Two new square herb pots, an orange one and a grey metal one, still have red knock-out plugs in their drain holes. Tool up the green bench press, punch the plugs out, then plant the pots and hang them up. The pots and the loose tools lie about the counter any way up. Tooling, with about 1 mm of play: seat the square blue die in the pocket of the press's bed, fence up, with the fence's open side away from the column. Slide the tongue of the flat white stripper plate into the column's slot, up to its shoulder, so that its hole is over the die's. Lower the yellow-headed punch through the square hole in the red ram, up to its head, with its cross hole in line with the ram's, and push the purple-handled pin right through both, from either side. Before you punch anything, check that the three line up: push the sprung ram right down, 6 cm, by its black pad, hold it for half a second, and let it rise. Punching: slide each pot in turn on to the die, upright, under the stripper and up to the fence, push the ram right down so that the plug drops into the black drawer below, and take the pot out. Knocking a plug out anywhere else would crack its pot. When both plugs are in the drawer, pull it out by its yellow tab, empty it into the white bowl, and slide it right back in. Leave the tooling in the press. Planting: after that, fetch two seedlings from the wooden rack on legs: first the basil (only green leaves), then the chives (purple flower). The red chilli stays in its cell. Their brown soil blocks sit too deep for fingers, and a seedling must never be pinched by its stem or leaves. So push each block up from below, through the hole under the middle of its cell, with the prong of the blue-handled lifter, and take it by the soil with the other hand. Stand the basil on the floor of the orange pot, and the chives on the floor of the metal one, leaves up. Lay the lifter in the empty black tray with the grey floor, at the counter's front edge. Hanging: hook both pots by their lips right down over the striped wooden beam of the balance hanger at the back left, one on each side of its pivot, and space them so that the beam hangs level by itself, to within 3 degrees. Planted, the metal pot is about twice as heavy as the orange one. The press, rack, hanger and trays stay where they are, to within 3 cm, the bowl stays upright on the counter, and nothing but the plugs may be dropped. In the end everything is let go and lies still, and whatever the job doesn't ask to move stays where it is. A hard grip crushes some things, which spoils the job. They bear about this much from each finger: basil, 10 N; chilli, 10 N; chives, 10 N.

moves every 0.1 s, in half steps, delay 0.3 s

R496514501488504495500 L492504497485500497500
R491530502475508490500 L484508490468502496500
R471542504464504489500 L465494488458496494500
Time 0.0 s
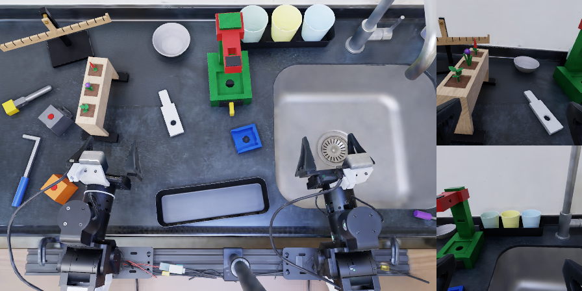C576 R555676301486505599599510513095 L443683300511512599599490490094

R464536505461502489500 L457468487458494494500
R457526505463500487500 L454462487459492493500
R453522507465500488500 L451468487458492494500
R449524505465498488500 L452472484457492493500
R447526506465496490500 L452472484457490493500
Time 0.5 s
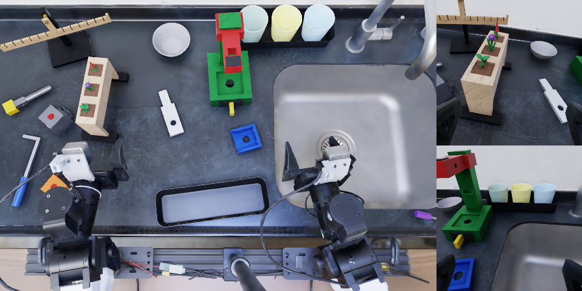C576 R547686302481527594598506518095 L434682300502533594599486502094

R470508508478502496500 L474478485469498495500
R467510508476502494500 L471480485470496496500
R458518507474500491500 L462482480465490496500
R438522508468492491500 L445470482459484496500
R431532507464490492500 L439468482458482497500
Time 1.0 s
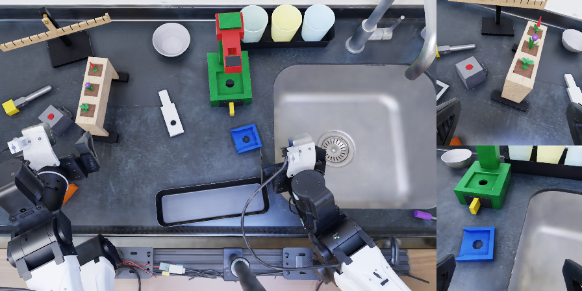C576 R535696301478554581597502525095 L421677299492556582597485520094

R449516505473492497500 L458480479467488499500
R451514508480492499500 L458484473463486497500
R455522512480494496500 L453480470459484496500
R462530520485496495500 L438466474454480495500
R470524526493498498500 L433468471451478495500
